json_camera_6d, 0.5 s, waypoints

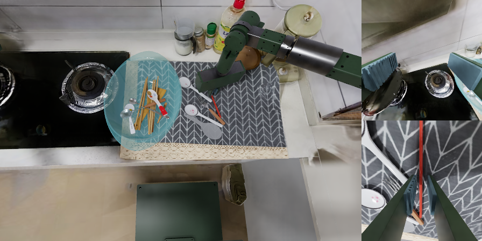R 128 -115 724, -3 29 96, 95 -29 12, 17. L -374 -138 304, -6 -79 61, 94 16 31, 86. Camera 682, 3 -29 -96
{"right": {"position": [0.128, -0.115, 0.724], "rotation": [-0.317, -0.910, 0.268, 0.948, -0.294, 0.121], "gripper": 0.017}, "left": {"position": [-0.374, -0.138, 0.304], "rotation": [0.340, -0.594, -0.729, 0.938, 0.163, 0.305], "gripper": 0.086}}

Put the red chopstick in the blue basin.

{"right": {"position": [0.124, -0.113, 0.734], "rotation": [-0.309, -0.912, 0.269, 0.950, -0.287, 0.119], "gripper": 0.018}, "left": {"position": [-0.374, -0.139, 0.304], "rotation": [0.341, -0.593, -0.730, 0.938, 0.163, 0.305], "gripper": 0.086}}
